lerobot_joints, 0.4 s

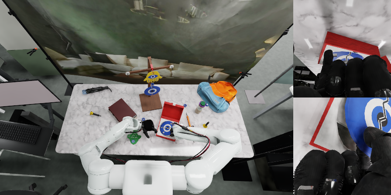R joints -12 -36 -32 -113 126 19 -67, 369 -196 59, 48 69 -53, 13 55 83, 0, tips -9 -160 174, -11 -157 165, -14 -128 91, -2 -131 77, 6 -133 70. L joints 61 -55 -32 -93 51 -35 -19, 326 -18 71, -52 -15 -84, 59 -78 -22, 58, tips -52 129 198, -33 193 200, -29 126 96, -17 127 82, -2 122 75. Camera -26 -5 1291, 49 2 -87, 1 -100 -1
{"right_j1.pos": -11.5, "right_j2.pos": -36.2, "right_j3.pos": -32.0, "right_j4.pos": -112.9, "right_j5.pos": 126.1, "right_j6.pos": 19.3, "right_j7.pos": -66.6, "right_grip.pos": 0, "right_thumb_x.pos": -8.7, "right_thumb_y.pos": -159.6, "right_thumb_z.pos": 173.9, "right_index_x.pos": -10.6, "right_index_y.pos": -156.9, "right_index_z.pos": 165.1, "right_middle_x.pos": -13.6, "right_middle_y.pos": -127.5, "right_middle_z.pos": 90.8, "right_ring_x.pos": -2.1, "right_ring_y.pos": -131.0, "right_ring_z.pos": 76.9, "right_little_x.pos": 6.1, "right_little_y.pos": -132.6, "right_little_z.pos": 70.4, "left_j1.pos": 61.3, "left_j2.pos": -54.7, "left_j3.pos": -31.9, "left_j4.pos": -92.9, "left_j5.pos": 50.6, "left_j6.pos": -35.0, "left_j7.pos": -18.6, "left_grip.pos": 59, "left_thumb_x.pos": -51.7, "left_thumb_y.pos": 128.8, "left_thumb_z.pos": 198.5, "left_index_x.pos": -33.3, "left_index_y.pos": 192.7, "left_index_z.pos": 200.0, "left_middle_x.pos": -28.9, "left_middle_y.pos": 126.1, "left_middle_z.pos": 96.3, "left_ring_x.pos": -17.1, "left_ring_y.pos": 126.8, "left_ring_z.pos": 81.6, "left_little_x.pos": -2.2, "left_little_y.pos": 122.1, "left_little_z.pos": 74.7}

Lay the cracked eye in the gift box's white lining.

{"right_j1.pos": -11.7, "right_j2.pos": -36.3, "right_j3.pos": -32.3, "right_j4.pos": -112.7, "right_j5.pos": 126.2, "right_j6.pos": 19.4, "right_j7.pos": -67.0, "right_grip.pos": 14, "right_thumb_x.pos": -10.1, "right_thumb_y.pos": -158.5, "right_thumb_z.pos": 174.7, "right_index_x.pos": -11.1, "right_index_y.pos": -158.1, "right_index_z.pos": 166.1, "right_middle_x.pos": -13.6, "right_middle_y.pos": -127.5, "right_middle_z.pos": 90.8, "right_ring_x.pos": -2.1, "right_ring_y.pos": -131.0, "right_ring_z.pos": 77.0, "right_little_x.pos": 6.1, "right_little_y.pos": -132.6, "right_little_z.pos": 70.4, "left_j1.pos": 61.3, "left_j2.pos": -54.7, "left_j3.pos": -31.9, "left_j4.pos": -92.9, "left_j5.pos": 50.6, "left_j6.pos": -35.0, "left_j7.pos": -18.6, "left_grip.pos": 62, "left_thumb_x.pos": -51.1, "left_thumb_y.pos": 129.3, "left_thumb_z.pos": 198.4, "left_index_x.pos": -33.3, "left_index_y.pos": 192.7, "left_index_z.pos": 200.0, "left_middle_x.pos": -28.9, "left_middle_y.pos": 126.1, "left_middle_z.pos": 96.3, "left_ring_x.pos": -17.1, "left_ring_y.pos": 126.8, "left_ring_z.pos": 81.6, "left_little_x.pos": -2.1, "left_little_y.pos": 122.1, "left_little_z.pos": 74.8}
